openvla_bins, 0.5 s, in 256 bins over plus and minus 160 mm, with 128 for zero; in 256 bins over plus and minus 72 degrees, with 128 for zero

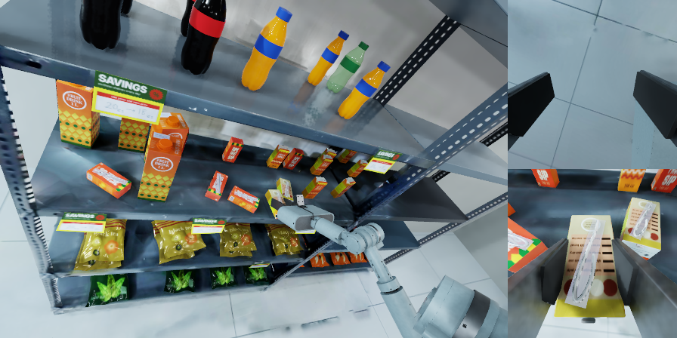R 90 119 848, -51 -21 84, 85 5 53, 42. L -742 709 306, -56 46 69, 73 -12 68, 88. Base. Head -42 52. Camera 614, 43 -65 -62

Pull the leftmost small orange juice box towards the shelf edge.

130 130 124 124 134 135 106 128 128 128 128 128 128 252 128 128 128 128 128
